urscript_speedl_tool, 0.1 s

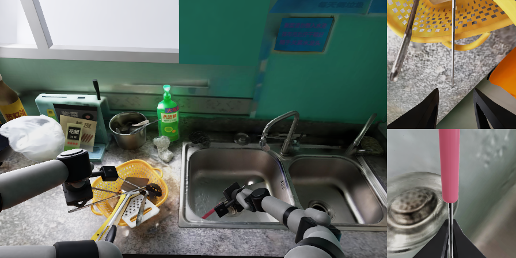R 182 941 654, -25 83 49, -57 -54 63, 4. L -313 663 449, -19 98 10, 46 17 -87, 37. Camera 978, 2 65 76, 100 -3 0

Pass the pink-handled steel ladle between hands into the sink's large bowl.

speedl(in_tool([-0.001, -0.016, 0.014, 0.00, 0.00, 0.00]), a=5) # right
rq_move(255) # right
speedl(in_tool([0.008, 0.000, -0.009, 0.00, 0.00, 0.00]), a=5) # left
rq_move(151) # left
